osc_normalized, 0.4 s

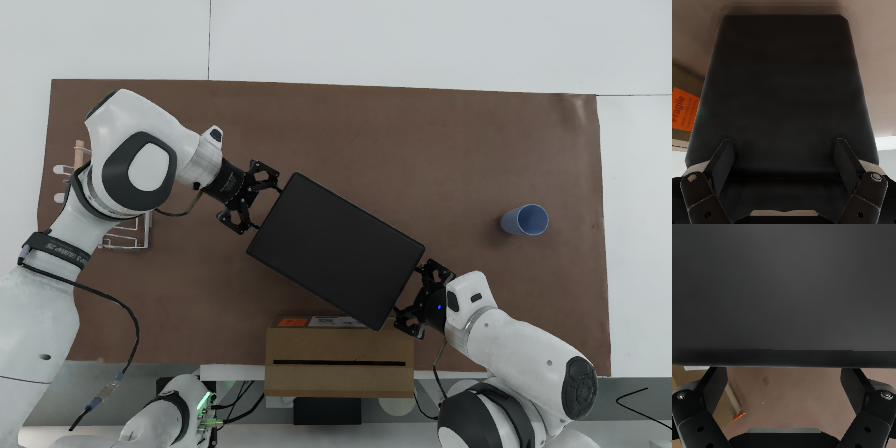R 365 -155 201, 24 43 -87, 88 -48 1, 88. L 519 122 197, -35 -60 -73, 87 -49 -1, 88. Camera 434 -13 878, 9 0 -100, 2 -100 0

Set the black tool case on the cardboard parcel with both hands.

[0.034, 0.060, 0.105, 0.029, -0.050, 0.006, -1.00, -0.048, -0.082, 0.085, -0.051, 0.024, -0.024, -0.99]
